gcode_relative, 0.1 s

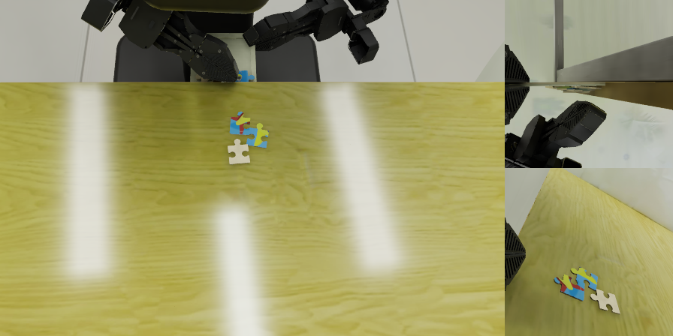R 24 26 24, 38 81 -45, 39 -58 -72, 0. L -74 66 -17, 41 -91 0, 0 0 100, 4. Camera 450 20 612, -40 5 -91, 3 100 5

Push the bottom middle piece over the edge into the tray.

T2 G91 G1 X0.0 Y0.0 Z0.0 A0.0 B0.0 C0.0 S0.0
